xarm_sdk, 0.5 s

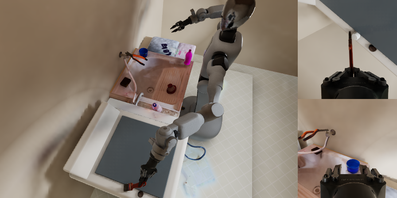R 437 -265 288, 78 46 -42, 50 -86 0, 49. L 261 1071 289, 21 77 -60, -73 -28 -63, 9. Camera 185 1154 1261, 18 -52 -84, -95 -32 0
right.set_servo_cartesian([437.1, -264.7, 287.9, 179.6, -65.1, 30.5])
right.set_gripper_position(406)
left.set_servo_cartesian([261.4, 1071.0, 289.2, -133.7, 30.1, -41.1])
left.set_gripper_position(78)

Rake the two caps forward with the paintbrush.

right.set_servo_cartesian([437.1, -264.7, 288.1, 179.7, -65.1, 30.4])
right.set_gripper_position(416)
left.set_servo_cartesian([307.0, 1018.2, 270.8, -131.7, 5.8, -31.6])
left.set_gripper_position(0)
